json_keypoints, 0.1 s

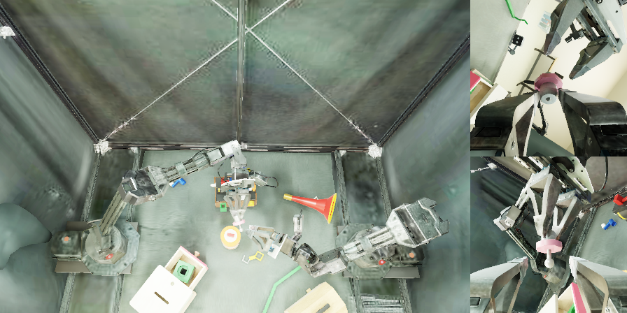R 13 -37 265, 50 86 -1, 42 -26 -87, 48. L 55 2 271, -96 -9 -25, -18 -48 86, 21. Camera -229 12 1245, 45 0 -89, 2 -100 1
{"right": {"points": [-47.3, -140.5, 266.6, -1.1, -28.1, 294.7, 27.6, -45.7, 235.7]}, "left": {"points": [170.9, 12.6, 301.4, 51.6, -7.8, 288.8, 58.9, 11.9, 253.8]}}

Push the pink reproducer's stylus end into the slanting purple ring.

{"right": {"points": [-46.9, -141.7, 269.8, -1.2, -29.5, 299.7, 28.0, -46.4, 240.1]}, "left": {"points": [169.6, 14.0, 305.0, 52.2, -1.7, 283.0, 55.9, 7.8, 265.8]}}
